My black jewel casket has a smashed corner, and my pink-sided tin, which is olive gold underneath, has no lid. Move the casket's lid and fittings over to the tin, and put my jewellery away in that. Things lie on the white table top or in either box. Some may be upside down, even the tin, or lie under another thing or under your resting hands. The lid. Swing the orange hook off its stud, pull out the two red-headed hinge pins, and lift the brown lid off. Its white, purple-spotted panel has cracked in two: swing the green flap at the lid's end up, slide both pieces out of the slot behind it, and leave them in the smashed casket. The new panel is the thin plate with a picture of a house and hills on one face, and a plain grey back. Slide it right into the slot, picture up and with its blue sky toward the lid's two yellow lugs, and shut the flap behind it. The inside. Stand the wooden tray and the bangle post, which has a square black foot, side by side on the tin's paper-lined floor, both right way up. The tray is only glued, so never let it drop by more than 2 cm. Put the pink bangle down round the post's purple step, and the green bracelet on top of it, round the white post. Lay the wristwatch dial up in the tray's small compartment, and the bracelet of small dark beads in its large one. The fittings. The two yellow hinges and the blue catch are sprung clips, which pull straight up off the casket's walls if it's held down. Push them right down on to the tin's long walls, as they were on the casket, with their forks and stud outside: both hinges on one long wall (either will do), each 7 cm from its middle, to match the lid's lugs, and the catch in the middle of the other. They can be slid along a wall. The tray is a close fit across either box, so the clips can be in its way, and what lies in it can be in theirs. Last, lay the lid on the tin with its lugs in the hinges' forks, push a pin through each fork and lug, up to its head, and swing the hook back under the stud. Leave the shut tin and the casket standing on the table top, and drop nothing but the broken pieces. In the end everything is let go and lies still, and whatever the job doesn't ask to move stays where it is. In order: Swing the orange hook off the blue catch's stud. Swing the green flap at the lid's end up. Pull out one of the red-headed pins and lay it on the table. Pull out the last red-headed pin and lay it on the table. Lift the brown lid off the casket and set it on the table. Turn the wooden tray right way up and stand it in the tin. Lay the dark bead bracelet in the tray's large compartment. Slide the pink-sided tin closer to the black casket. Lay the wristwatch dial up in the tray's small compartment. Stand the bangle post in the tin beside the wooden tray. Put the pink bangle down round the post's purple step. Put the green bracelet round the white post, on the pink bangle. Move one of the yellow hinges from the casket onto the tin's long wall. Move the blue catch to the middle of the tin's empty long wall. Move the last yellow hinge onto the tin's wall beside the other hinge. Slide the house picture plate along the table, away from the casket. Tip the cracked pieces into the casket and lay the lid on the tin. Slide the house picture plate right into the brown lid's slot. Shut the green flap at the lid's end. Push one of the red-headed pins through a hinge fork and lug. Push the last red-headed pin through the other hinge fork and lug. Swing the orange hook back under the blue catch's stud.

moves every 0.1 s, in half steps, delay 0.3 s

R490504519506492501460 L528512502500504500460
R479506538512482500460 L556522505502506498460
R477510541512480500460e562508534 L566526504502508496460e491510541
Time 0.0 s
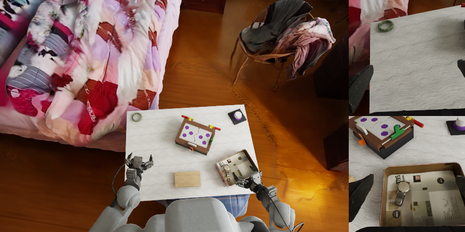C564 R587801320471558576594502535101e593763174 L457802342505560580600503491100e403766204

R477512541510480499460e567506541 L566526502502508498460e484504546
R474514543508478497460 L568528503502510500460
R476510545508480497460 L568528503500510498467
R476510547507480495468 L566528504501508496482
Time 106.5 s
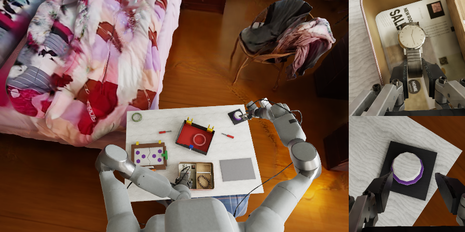C564 R609827412470586540579499562058e630718303 L517839314508592539597501477017e431734313

L522472519502536498490
L522486519502536500490
L523490525504536501490
L525494525504536501490
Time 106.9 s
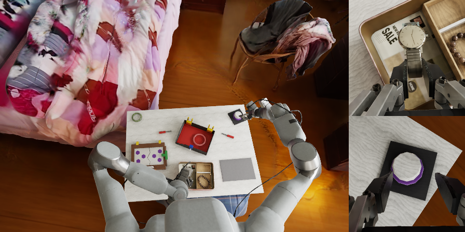C564 R609827412470586540579499562058e630718303 L520830315517592535590499457017e427725313

L523494525504536501490
L521494525502536500490e490478497
L519496525502536500490e490482497
L521494527502534498490
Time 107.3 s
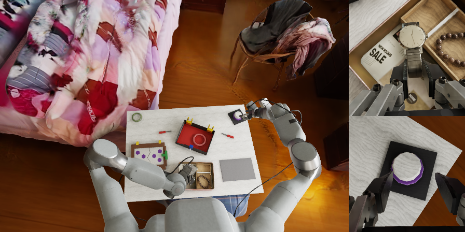C564 R609827412470586540579499562058e630718303 L526829317527592530575499434017e426717313

L521494525502534500490
L519496525504534501490
L521496523504536501490
L517498522502536500490
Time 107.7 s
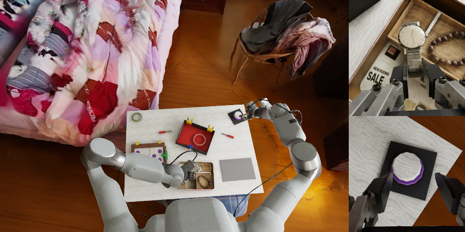C564 R609827412470586540579499562058e630718303 L530829319535592521554499416017e425713313

L519496525502536500490
L517496524504532501490
L517496524504528501490
L512496520502522500490e527476508
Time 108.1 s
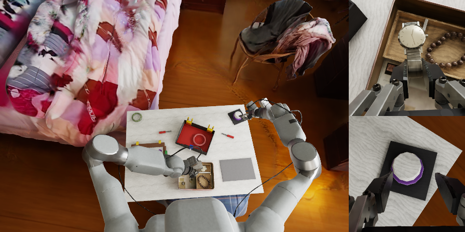C564 R609827412470586540579499562058e630718303 L535829321539591511528499404017e429707315

L512496518502518500490
L512496516502518500490
L514496516502518498490
L514494518502516498490
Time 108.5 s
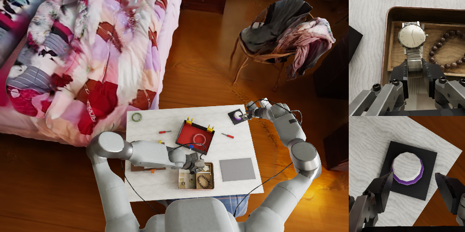C564 R609827412470586540579499562058e630718303 L538829324540591503509499400017e434703316

L508496513502508500490
L505496509e498506500
L503496504e492508499
L506494503
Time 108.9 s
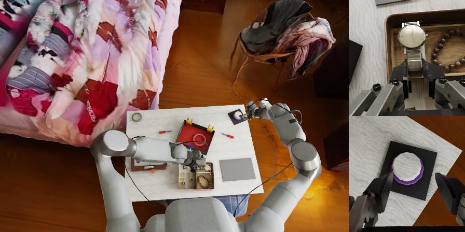C564 R609827412470586540579499562058e630718303 L540829325541591498497499400017e438701318

L506494503
L503496504
L503496504
L502496502
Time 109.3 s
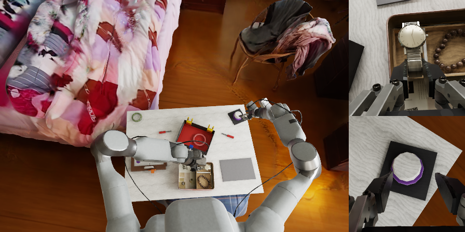C564 R609827412470586540579499562058e630718303 L540829326540591499497500400017e438702318

L502496502
L502496502
L502496502
L502496502
L504496502
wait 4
L500510500502502498490
L500522500502504496490
L496530499
L496528499500502500490e490536499
L498518500e486532498
L502514498
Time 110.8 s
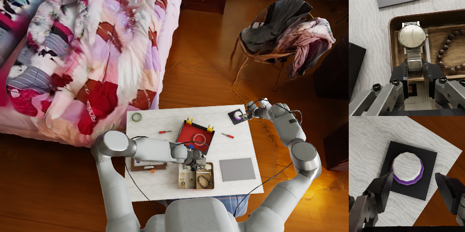C564 R609827412470586540579499562058e630718303 L540831327542591499495502400017e438704318

L502514500
L500516500
L500516500
L498516500e492524497
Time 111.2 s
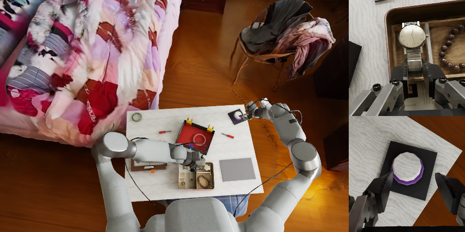C564 R609827412470586540579499562058e630718303 L540835327542591499494502400017e437708318

L498512498e488524497
L500506498
hold
hold
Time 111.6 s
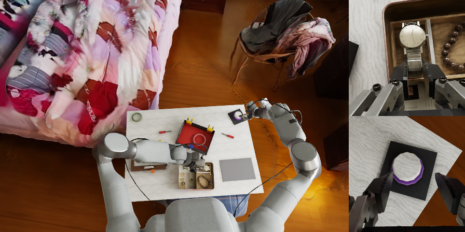C564 R609827412470586540579499562058e630718303 L540838327542591499494502400017e436711318

hold
hold
L500500500500500500514
L500500500500500500507
L500500500500500500505
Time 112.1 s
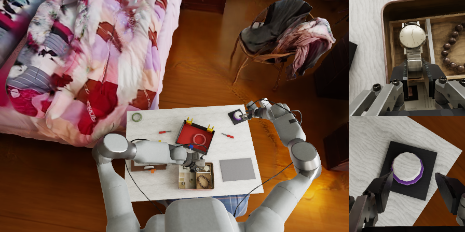C564 R609827412470586540579499562058e630718303 L540838327542591499494502400017e436713317

hold
hold
hold
L500486500
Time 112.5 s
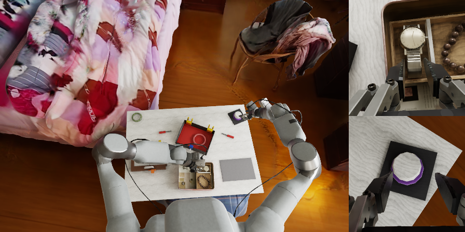C564 R609827412470586540579499562058e630718303 L540838327542591499494502400024e436712317

L500472500
L494454501
L488444500
L486440500
L486440500
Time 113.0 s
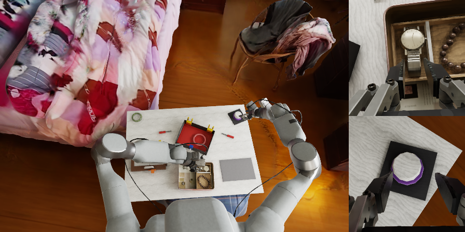C564 R609827412470586540579499562058e630718303 L540834327542591499494502400024e434710317

L490464499
L498486500
hold
hold
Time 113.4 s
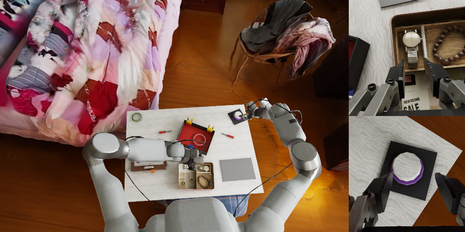C564 R609827412470586540579499562058e630718303 L537824327542591499494502400024e430703315

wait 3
R492514497
R486524496500502500500
R487522494
R488518498
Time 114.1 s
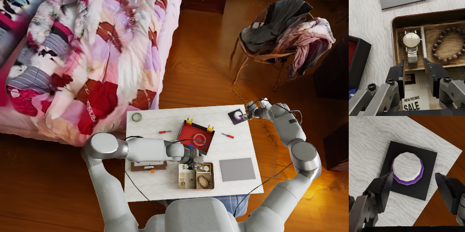C564 R609827412470586540579499562058e629718303 L536823327542591499494502400024e429702314

R492518503
R492518503
R498512502
R499510504
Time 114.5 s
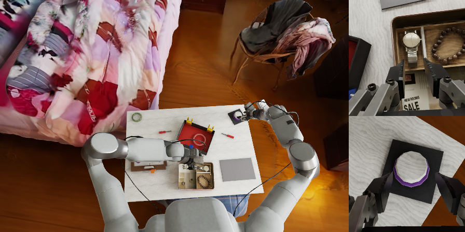C564 R607831411470586540579499561058e629719304 L536823327542591499494502400024e429702314

R499510506
R495510505
R496510503
R496510503
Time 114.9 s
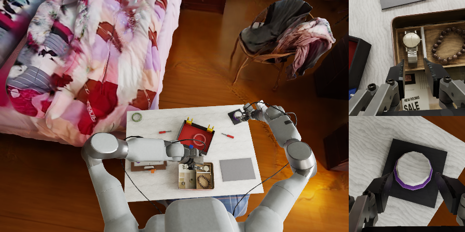C564 R606834412470587540579499561058e627721305 L536823327542591499494502400024e429702314

R498506502
hold
hold
hold
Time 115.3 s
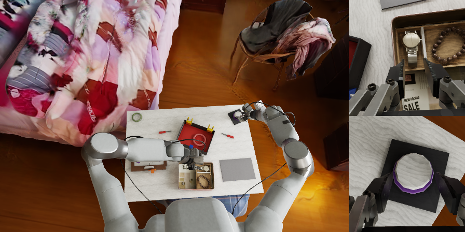C564 R605835413470587540579499561058e626723306 L536823327542591499494502400024e429702314

hold
R500502498500500500460
R500502500500500500460
R500500500500500500460
R502500500500500498460
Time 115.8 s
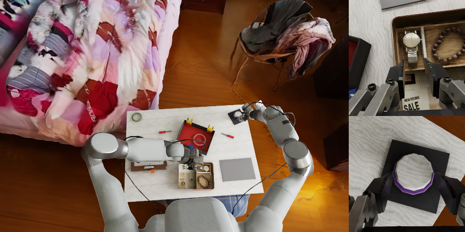C564 R605835413470586540579499561052e626723306 L536823327542591499494502400024e429702314

R502500500500500498460
R500500500500500500460
hold
hold
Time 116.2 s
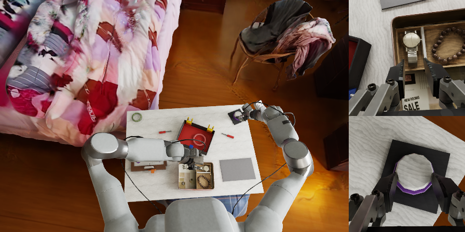C564 R605835413470586540579499561046e626723306 L536823327542591499494502400024e429702314

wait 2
R502486498 L477502519498492500540
R502472498 L455504541498482500540
R502460502 L439506553500478500540
R498472504 L461506533500486500528
R491464495502496498490 L461504533500486500517e487486492
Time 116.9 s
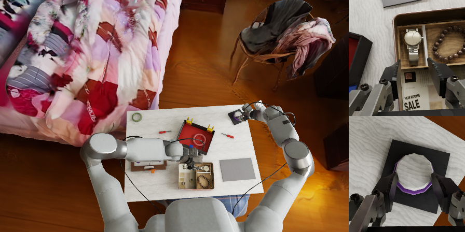C564 R605834412470587540579499561046e626722306 L534823329542591500498501400044e428702314

R488448484500492498490 L452504542500482500508e483484488
R482432486502490500490 L437508552499478504500
R483454492502492502490 L459506533500486502500
R475466477500490502490e521486478 L461504535500486500500
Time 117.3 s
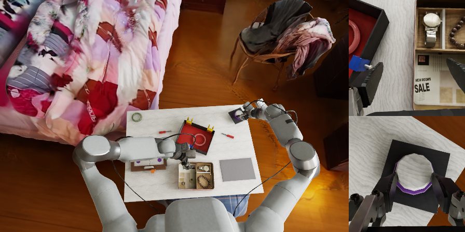C564 R604828411470587540578499562046e629718304 L525824336542590505510500400080e422701311

R467466459500486500490 L452504542500482500500
R453454458502484502490 L441506551500478502500
R463468473500488500490 L459506533498486502500e493490493
R462482467500488500490 L459506533500486500500e493490493
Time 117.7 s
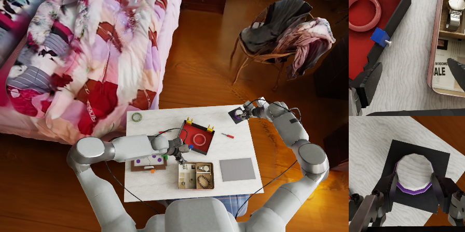C564 R601819407467587538574499568046e633712299 L516824344541591509521500402081e418700308

R457490454500484500490 L450504542500482502500
R449490445500482500490 L439506551500478502500
R462490465500488500490 L459504537500486500500
R462494465500490500490 L458506533500484500500
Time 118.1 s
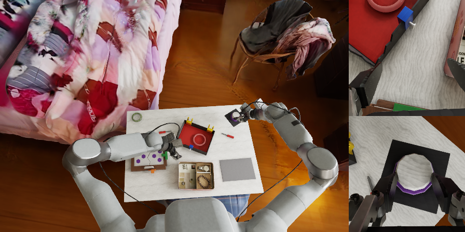C564 R594814399464587534567499574046e637709295 L507825352539591513533499406081e415699306

R459498455500486500490 L451506538498480500500
R449498443500484500490 L439506549500478502500
R462496463500488500490e512506481 L459506535500486502500e500494498
R462496463500488500490e510508483 L461506533500486502500e502494500
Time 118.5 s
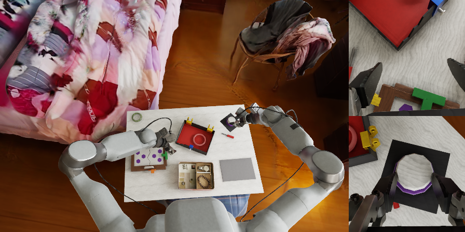C564 R586813391461587531560499580046e640707291 L498826360536591517545499411081e412700304

R455498454502486502490 L450506542500482502500
R447500443500482502490 L439506551500478502500
R465498461500488500490 L458506533500486500500
R462496463500488500490 L458506533500486500500
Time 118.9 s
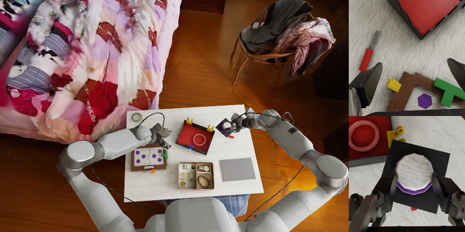C564 R578813382458587527552499586046e642708288 L489827367533592521555499416081e411700303

R457498454500486500490 L451506540498482500500
R449498445500482500490 L439506549498478502500e502500502
R466498463502488500490 L459502535500486502500e507494505
R466496463502488500490 L457504535502486502500
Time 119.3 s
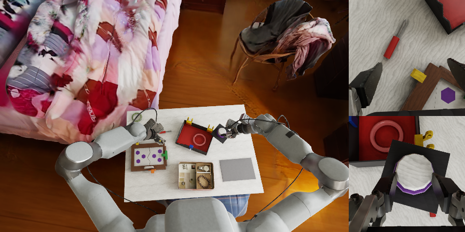C564 R570813372455587522543499590046e643707286 L480828375530592524565499424081e409701302

R459498455500484500490 L450504542500482500500
R447496445500480500490 L439508549500478502500
R464496463500488500490 L459504535500486502500
R462496463500488500490 L461504533500486500500
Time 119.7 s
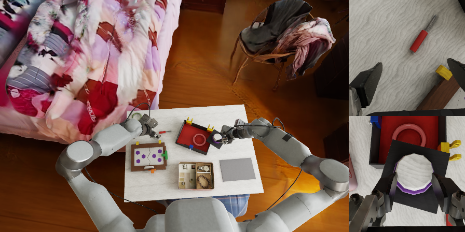C564 R562813363453587518534499594046e644707285 L471829382526593527573499432081e410701302

R457498454502484500490 L453504540500482500500
R447498443502480500490e500508500 L439506549500478502500e515504512
R465498461500488500490 L459504535500486500500e519496512
R463498461498488502490 L457504535500488502500
